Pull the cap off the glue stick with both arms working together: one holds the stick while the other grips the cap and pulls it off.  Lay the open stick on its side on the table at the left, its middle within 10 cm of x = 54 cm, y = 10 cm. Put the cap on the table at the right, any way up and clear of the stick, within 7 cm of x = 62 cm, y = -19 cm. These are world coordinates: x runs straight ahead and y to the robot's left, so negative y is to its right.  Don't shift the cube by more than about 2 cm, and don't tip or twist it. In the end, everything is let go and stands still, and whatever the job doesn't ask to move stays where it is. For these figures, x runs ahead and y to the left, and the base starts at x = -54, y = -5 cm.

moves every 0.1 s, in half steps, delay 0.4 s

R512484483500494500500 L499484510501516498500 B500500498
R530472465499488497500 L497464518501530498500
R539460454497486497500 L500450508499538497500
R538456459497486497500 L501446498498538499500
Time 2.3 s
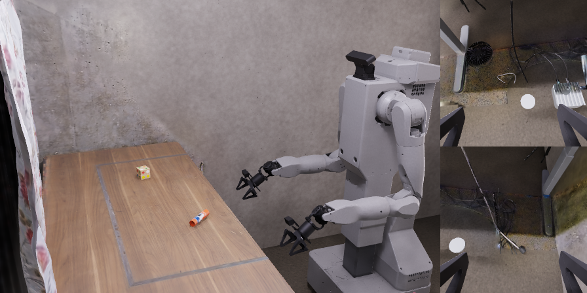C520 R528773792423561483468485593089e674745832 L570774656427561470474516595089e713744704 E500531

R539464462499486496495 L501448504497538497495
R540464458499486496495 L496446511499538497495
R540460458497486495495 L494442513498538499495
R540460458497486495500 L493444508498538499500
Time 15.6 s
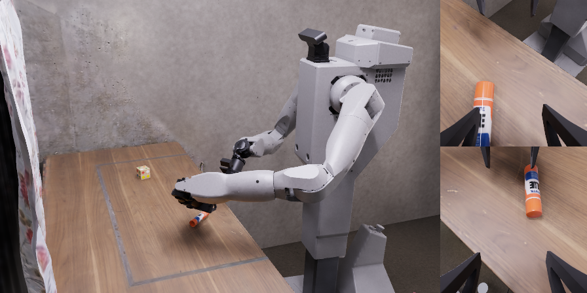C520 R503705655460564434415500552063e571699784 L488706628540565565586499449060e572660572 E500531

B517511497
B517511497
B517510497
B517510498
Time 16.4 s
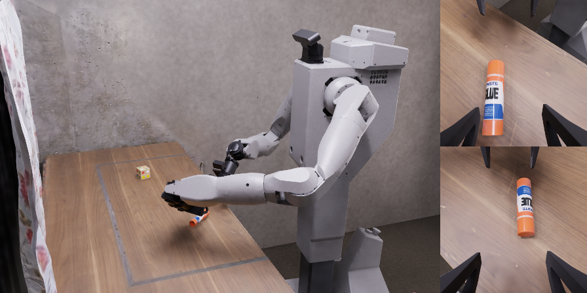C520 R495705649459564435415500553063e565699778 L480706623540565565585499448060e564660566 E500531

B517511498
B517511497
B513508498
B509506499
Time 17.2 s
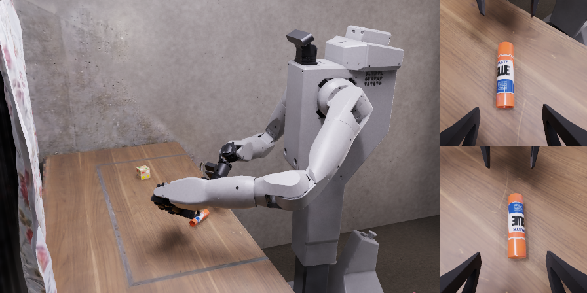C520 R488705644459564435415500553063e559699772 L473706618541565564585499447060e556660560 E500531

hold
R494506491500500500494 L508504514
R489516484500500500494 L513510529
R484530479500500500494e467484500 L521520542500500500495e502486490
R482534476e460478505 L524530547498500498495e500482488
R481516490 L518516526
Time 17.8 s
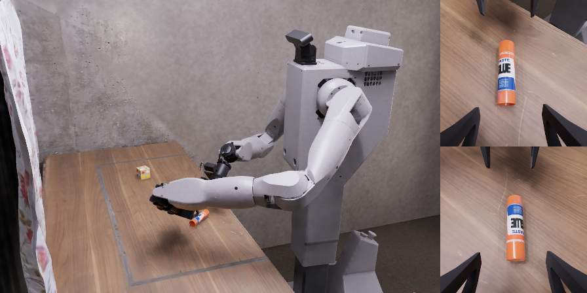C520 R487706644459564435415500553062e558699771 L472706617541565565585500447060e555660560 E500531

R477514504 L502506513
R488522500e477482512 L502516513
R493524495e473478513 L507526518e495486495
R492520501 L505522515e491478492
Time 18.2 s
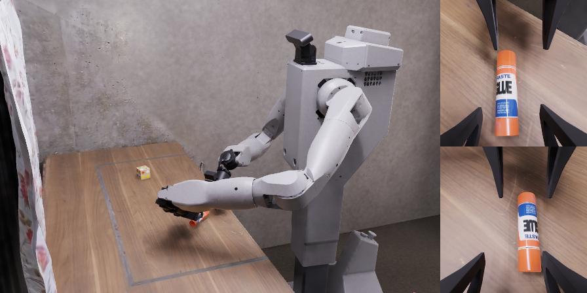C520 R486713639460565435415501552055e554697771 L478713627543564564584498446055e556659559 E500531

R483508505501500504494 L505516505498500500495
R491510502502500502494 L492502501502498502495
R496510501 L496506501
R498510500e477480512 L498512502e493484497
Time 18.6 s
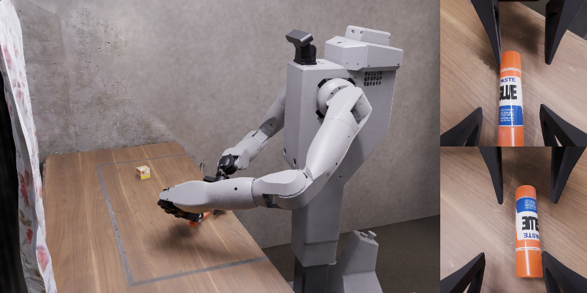C520 R487717638461565434415501552055e551696772 L478717628541565564585498447055e556659559 E500531

R500512498e473476515 L500512502e491480496
R491506502 L500512498
R480496507 L490498498
R493498503 L496498499
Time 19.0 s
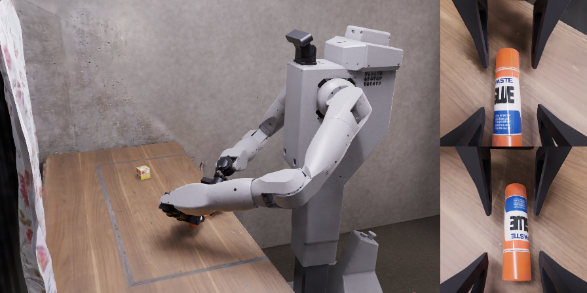C520 R485720638459564435415500553049e549694773 L478720629541564565585499448050e555658559 E500531

R498496502e493490507
R498496502e493490507
R496496501
hold
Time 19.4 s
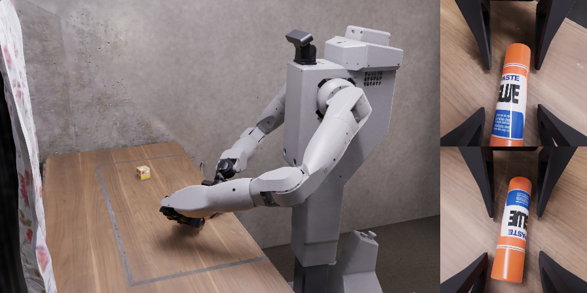C520 R485722638460565435415500552049e546692774 L479722629541564565585498448050e554656558 E500531

hold
hold
R505496493498498500486 L500498502500500502486
R511494486498498500486 L498498500500500502486
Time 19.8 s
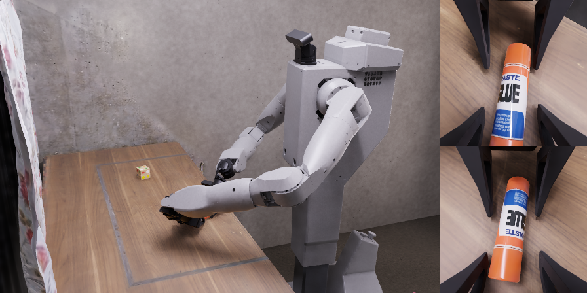C520 R485722638459564435415499552049e546691775 L479722629541564565585498448050e554656558 E500531

R508494489500500500460 L500498498500500500460
R507498495500500500465e492494499 L500498498498500500465
R505498497500500500474e492492501 L500498500500500500473
R504500499500498498474 L498496500500500500474
R504498499500498498474 L500498500500498500474
R505480497 L500480500
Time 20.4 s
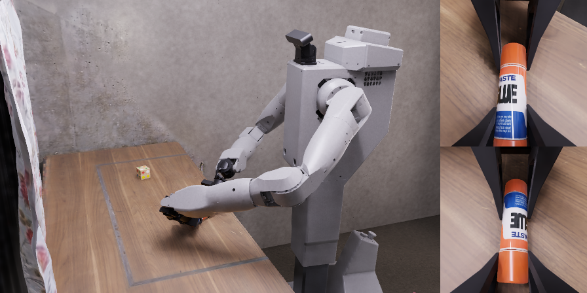C520 R484721638459564435415499553027e545691775 L478722629541564565585499448027e554656558 E500531

R505462497 L500462502
R509468506 L496466499e492466486
R510476512e486478522 L491474494e488466490
R516488521e488472534 L484482487
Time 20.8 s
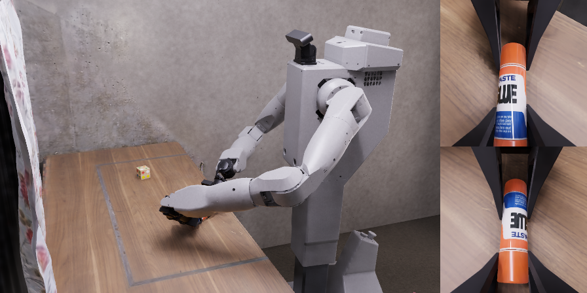C520 R484721638459564435415499553027e544691775 L479722629541565565585498448027e554656558 E500531

R519490528 L481482484
R524490533 L482492476
R531494532 L481496460494498501490
R533496533e502474543 L477496451491496502490e492470490
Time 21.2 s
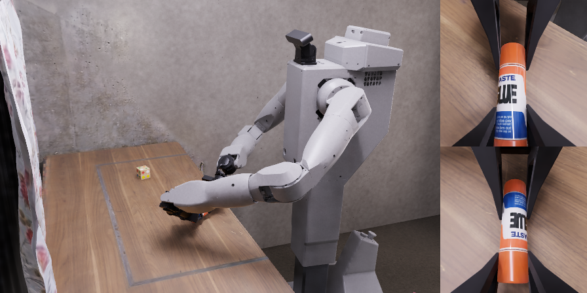C520 R485716639458564436416499554027e543689776 L479717630542564565585498447027e553652556 E500531

R531494530e497470540 L473494446491496504490e492464486
R516490523 L486482475
R493484517 L489482494
R501480514 L496480499
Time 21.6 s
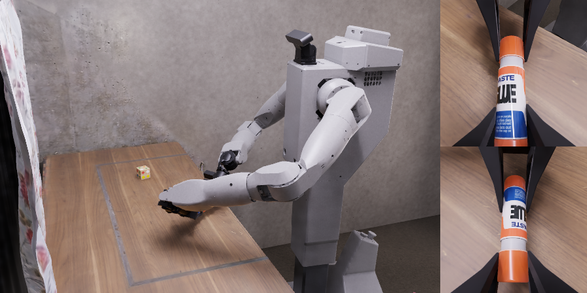C520 R488714644458564435415499553026e543686782 L478716630543562566584499446026e552651557 E500531

R509472520e491474525 L495470493
R508476514e490476521 L495476493e495476493
R494488513 L494484497e495478495
R493496505 L496490497
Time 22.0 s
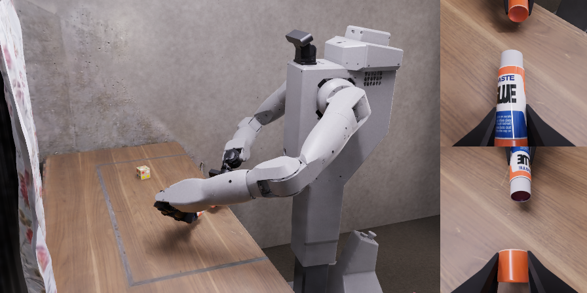C520 R492714648460565435415500552026e543682788 L474715623540565564586498448026e551647555 E500531

L498490500
L502496500
L502496500
hold
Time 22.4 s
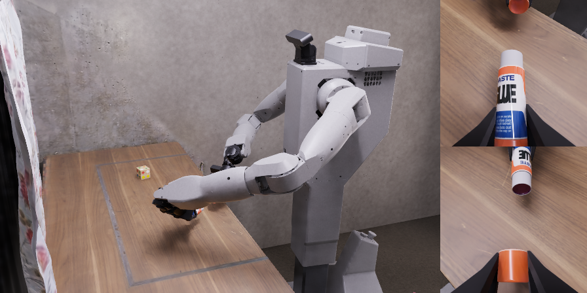C520 R494711651460565435415500552026e542680791 L473712623541565564585498448026e550644555 E500531

hold
R481496513500508500490 L495496505500498500490
R463496526500514500490 L490496510500496500490
R446498537500518500490 L483496517500494500490
R441502542500520500490 L480494521500494500490
R452506540502518498490 L482494521500494500490
R450506540500518498490e495484513 L482494521500494500490
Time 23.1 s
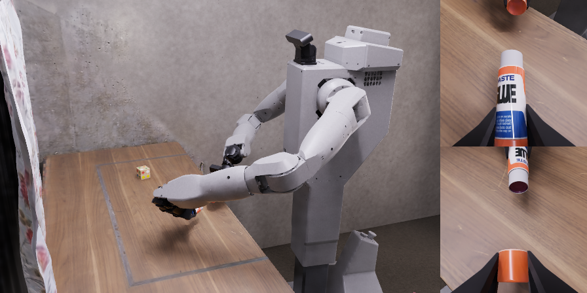C520 R490709652456564436417499556026e542679791 L473711623540565565586499448026e549644555 E500531

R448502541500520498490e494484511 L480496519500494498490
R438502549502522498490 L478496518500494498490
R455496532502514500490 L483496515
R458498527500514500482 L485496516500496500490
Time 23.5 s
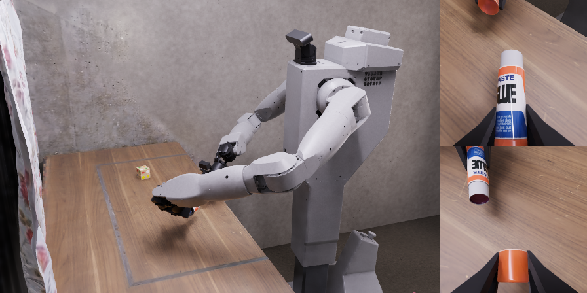C520 R479709659449563442425500566026e543678793 L470711626537565566588499452026e548644557 E500531

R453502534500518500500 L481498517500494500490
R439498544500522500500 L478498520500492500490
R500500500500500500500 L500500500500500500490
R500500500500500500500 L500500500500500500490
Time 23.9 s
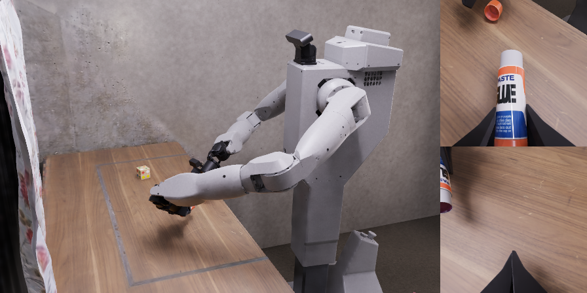C520 R470710666443564449433499574000e542677794 L467711629536565567589499454026e546645559 E500531

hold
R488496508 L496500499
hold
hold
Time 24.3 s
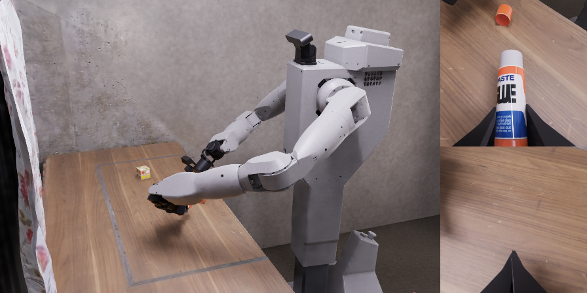C520 R462709671438563454439498579000e542677794 L465711631534565568590499456026e545645560 E500531

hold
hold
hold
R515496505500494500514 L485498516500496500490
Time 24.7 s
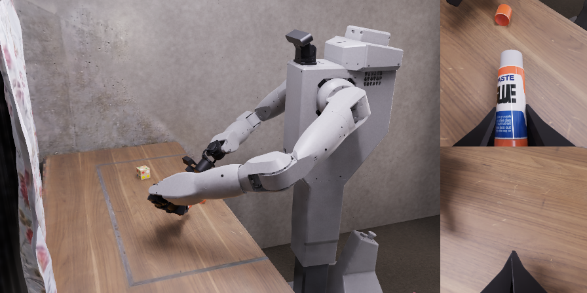C520 R462709670438563454440498580000e542676795 L465711631534565568590499456026e544645561 E500531

R533496508500488500514 L470500529500490500490
R548496517500482500526 L457504547500486500490
R555500520502480498516 L453508556500488500490
R545502519502484498509 L465508548500490500490
R536498515502486500515 L473514538500492500490
R532498512500488500514 L479518527500492500490
R533498510500490498509 L480522519500492500490
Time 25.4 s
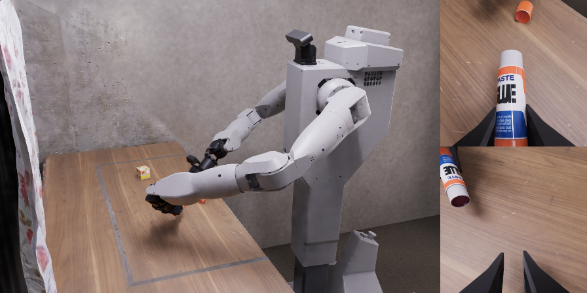C520 R468708671442563448433499574022e543674798 L458712635528565570593499464026e542646564 E500531

R525498509502492500500 L487520516500494498490
R519500508502492500500 L492514513
R517500505500494500515 L494510511500496500490
R513498506500496500515 L496510509
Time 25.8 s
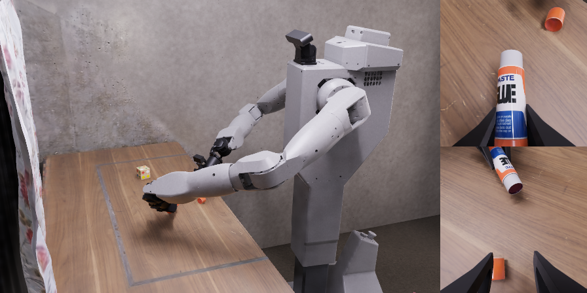C520 R476708674448564443426500567040e546669805 L452716643523565572596500470026e538649570 E500531

R513498505500496500508 L499512504
R518500503500494498500 L499514504500498500490
R518500503500494500500 L501514506
R511498504 L501510506500498500490
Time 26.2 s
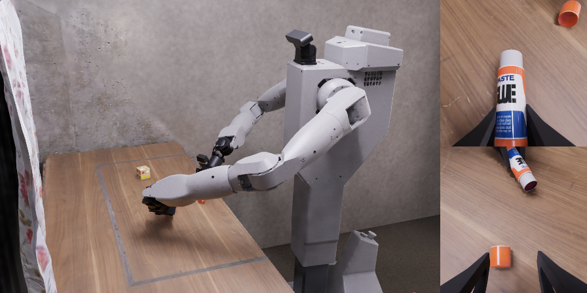C520 R478708675450564441423499564050e547668807 L450718644521565573596499473026e538650572 E500531

R506498503 L501504504
R504500501
R504500499
R504500499
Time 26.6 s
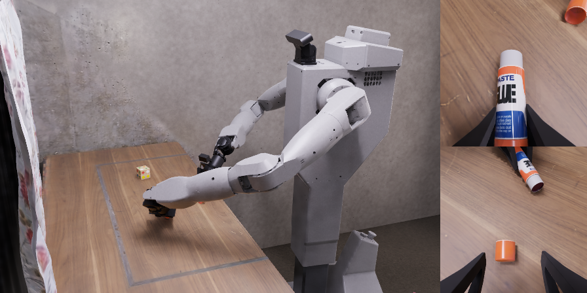C520 R481708676452564440421499562054e547666809 L450721644519565574597499476026e538651573 E500531

R504498499
hold
hold
hold
hold
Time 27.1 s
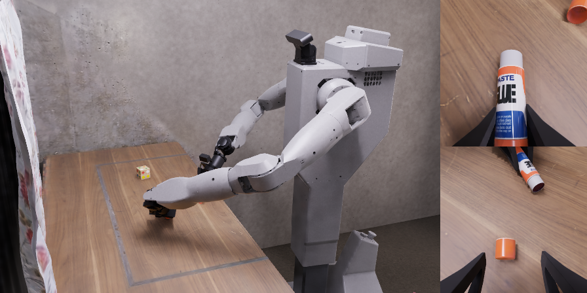C520 R481708676452564440421499562054e548666809 L450721645519565574597499476026e538652573 E500531

L500498500500500500524
L500498500500500500524
L500498500500500500522
L500498500500500500505
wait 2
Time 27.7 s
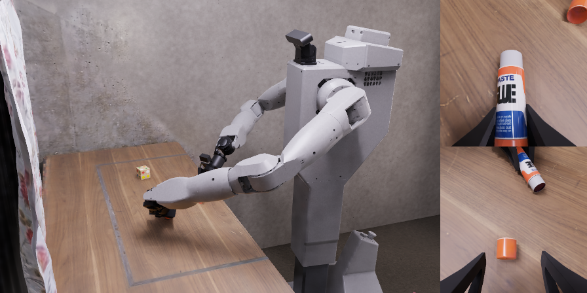C520 R481708676452564439421499562054e548666809 L450721645519565574597499476036e538652573 E500531

hold
L500476498500500500505
L499456496500500500505
L497432485500500500506
L487412469
L483414460502498502506
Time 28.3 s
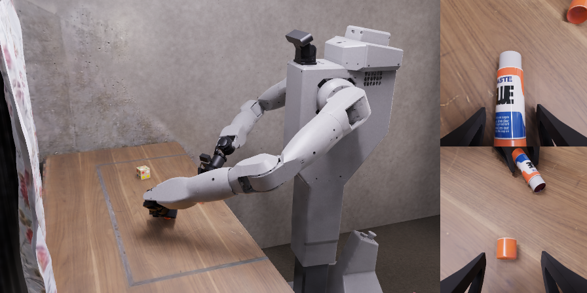C520 R481708676452564439421499562054e548666809 L450721645519565574597499476049e538651573 E500531

L485426461500498502505
L496460479
L499484492e505500495
L504502499e504508501
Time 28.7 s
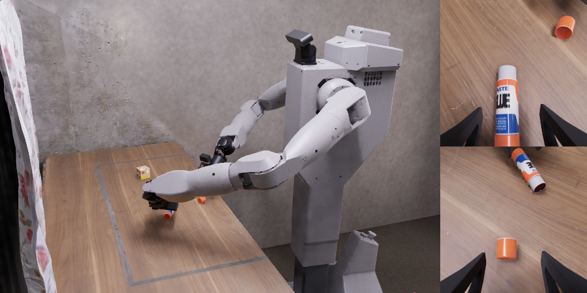C520 R481708676452564439421499562054e548666809 L450711643520565574597498475056e538648569 E500531

L506508499
L504506499
hold
hold
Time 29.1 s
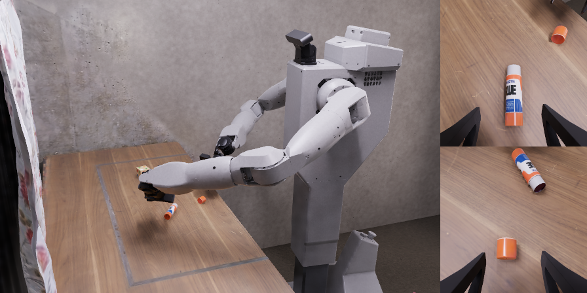C520 R481708676452564439421499562054e548666809 L447701639518565574597500477059e539643566 E500531

hold
hold
R495506485500500500496
R491514472
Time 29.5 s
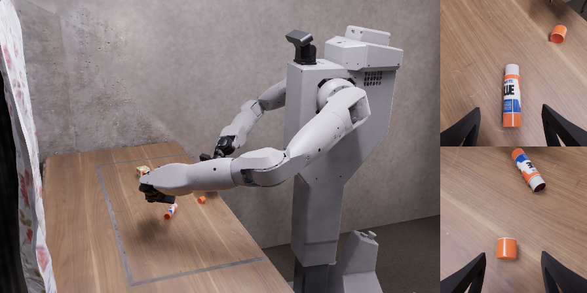C520 R481708676452564439421499562054e548666809 L448702639518565574597499477059e539644566 E500531

R490526468
R493530470
R493528480
R494516487
R495514493
R497512495
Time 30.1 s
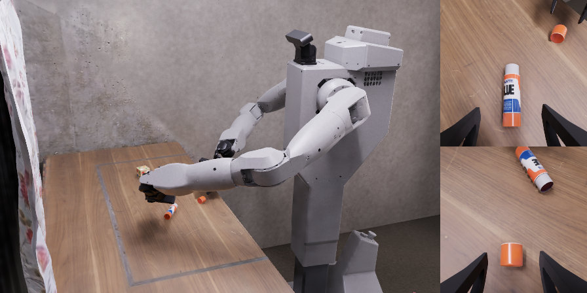C520 R481713672453564440421499561050e547669806 L448703639518565574597499477059e539644566 E500531

R497514495
R497512495
R499512494
R499512496
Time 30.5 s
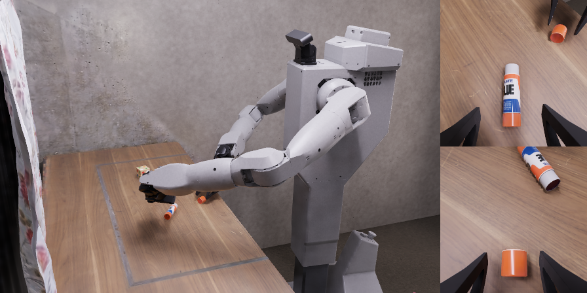C520 R480717670452564440421499561050e546672803 L448703639518565574597499477059e539644566 E500531

R500510498
R500504498
hold
R499496496
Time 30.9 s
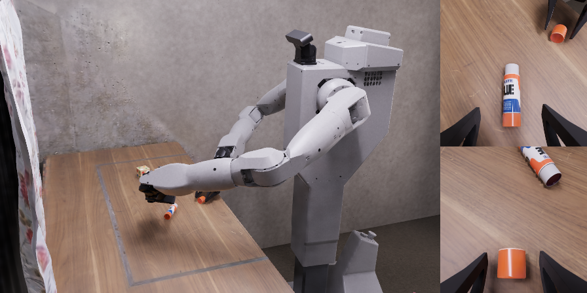C520 R479719670452564440421499561050e546672803 L448703639518565574597499477059e539644566 E500531

R499498496
hold
hold
hold
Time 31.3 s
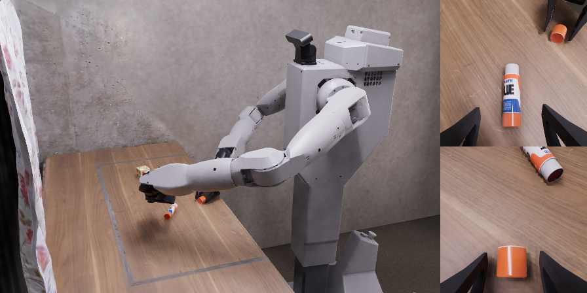C520 R480721670452564440421499561050e547673802 L448703639518565574597499477059e539644566 E500531

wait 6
R499500496500502500486
R499502494500502500486
R501502494500500498460
R500500498500500498465
R500500502500500500474
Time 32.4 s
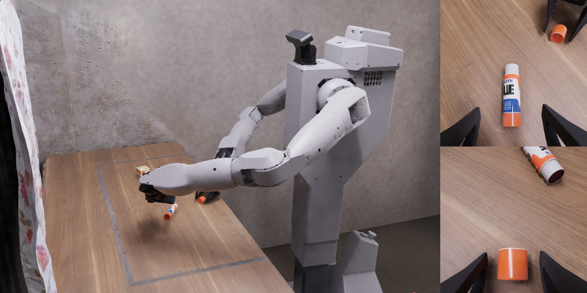C520 R479721670452564440421499561047e546673802 L448703639518565574597499477059e539644566 E500531

R500498502500500500475
R499500504502500500475
R500482502
R500464500
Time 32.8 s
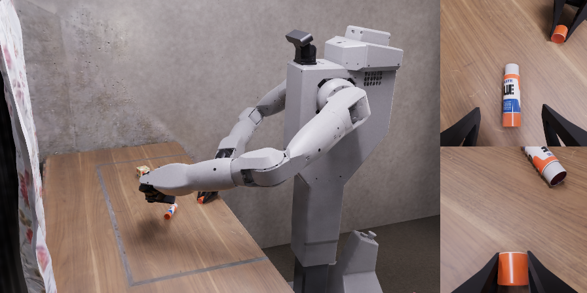C520 R479721669452564440421499562026e546673801 L448703639518565574597499477059e539644566 E500531

R502450502
R498436500
R493454503
R495480503
R500496502
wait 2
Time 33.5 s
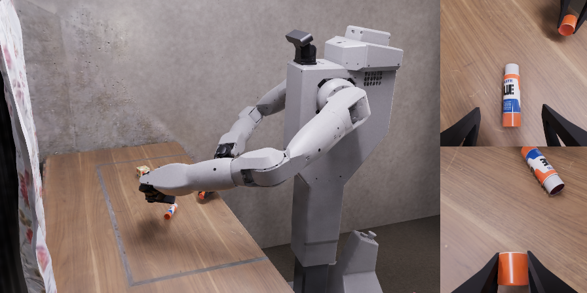C520 R480714668453564439421500561026e545672802 L448703639518565574597499477059e539644566 E500531

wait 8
R480496510500506500490
R460496519500512500490
R440494529500518500490
R429492534500522500490
R442494526500518500490
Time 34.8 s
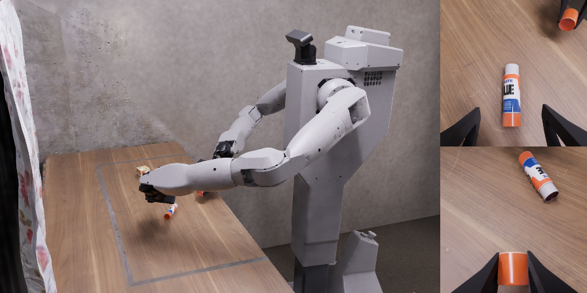C520 R480712668452564440421500562026e545672802 L448703639518565574597499477059e539644566 E500531

R443494524500516502490
R438494525498518502490
R429494530498520500490
R454494518498514502490
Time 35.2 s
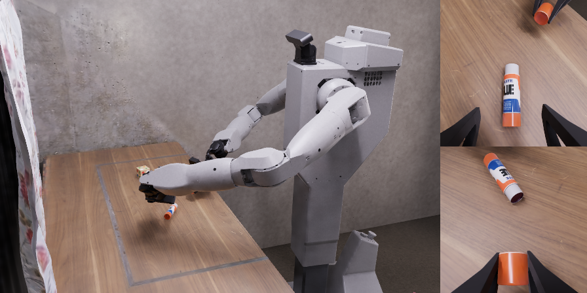C520 R468712675446565447429499571026e544671802 L448703639518565574597499477059e539644566 E500531

R456494516500512502490
R445492522498516502490
R430492528498520500490
R421490532500522502490
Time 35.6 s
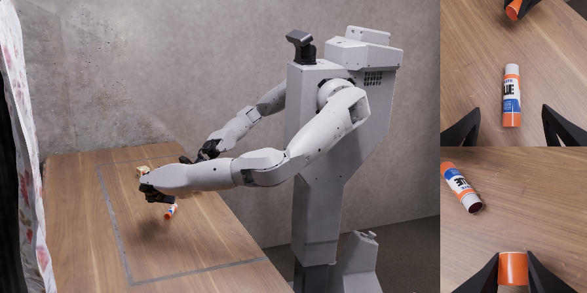C520 R456712682439565455440499580026e543672800 L448703639518565574597499477059e539644566 E500531

R425492529500522502490
R428494527498520502490
R430496528498520502490
R427498529498522502490e488516467
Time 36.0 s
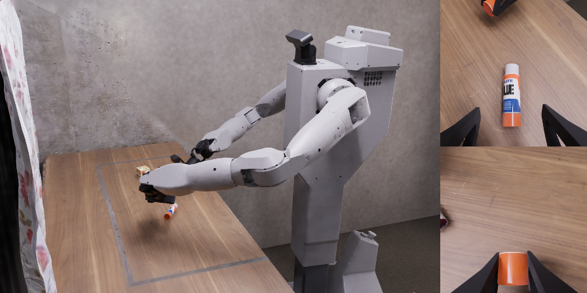C520 R447713687435565461448499585026e542673798 L448703639518565574597499477059e539644566 E500531

R425496529498522502490e487518463
R457498510498512500490
R461506513500510500490
R447508521500516502490
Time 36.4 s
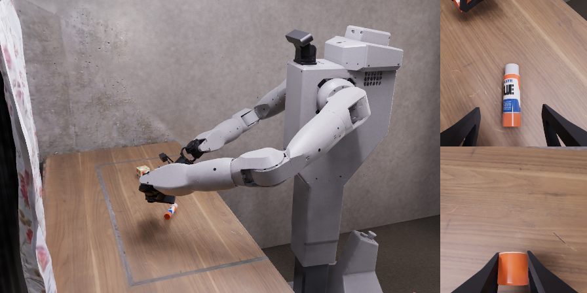C520 R433713693430565471460499592026e539674794 L448703639518565574597499477059e539644566 E500531

R434510528500520502490
R455498514498512502490
R462496509498510502490
R466504510498512502490
